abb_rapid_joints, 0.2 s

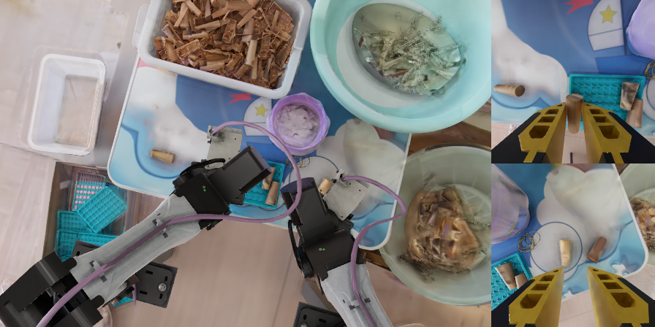R joints 38 80 40 -36 21 53, 237 -122 59, 40 -15 -91, -32 -95 1, 31. L joints -37 86 47 -38 -13 -42, 245 90 56, 30 5 -95, 11 -99 -2, 20. Camera 196 27 963, 9 2 -100, 26 -96 0
T_ROB_R: MoveAbsJ [37.5,79.9,39.9,-36.2,20.9,53.4], vmax, fine, tool0;
T_ROB_R: g_MoveTo 31.0;
T_ROB_L: MoveAbsJ [-36.9,86.4,46.9,-38.1,-12.7,-41.6], vmax, fine, tool0;
T_ROB_L: g_MoveTo 19.5;

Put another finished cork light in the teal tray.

T_ROB_R: g_MoveTo 31.9;
T_ROB_L: MoveAbsJ [-37.5,92.1,47.9,-32.4,-13.2,-41.6], vmax, fine, tool0;
T_ROB_L: g_MoveTo 7.2;
